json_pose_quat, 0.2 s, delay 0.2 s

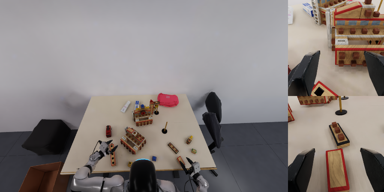R 189 -310 65, 86 47 -20, 45 -88 -14, 59. L 275 222 131, 76 -60 -26, -62 -79 0, 58. Camera -61 -8 1004, 70 1 -72, 2 -100 1
{"right": {"position": [0.189, -0.310, 0.065], "rotation": [0.199, -0.762, -0.137, -0.600], "gripper": 0.059}, "left": {"position": [0.275, 0.222, 0.131], "rotation": [0.200, 0.750, -0.258, 0.576], "gripper": 0.058}}

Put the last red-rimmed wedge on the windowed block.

{"right": {"position": [0.160, -0.317, 0.046], "rotation": [0.170, -0.764, -0.189, -0.593], "gripper": 0.058}, "left": {"gripper": 0.059}}
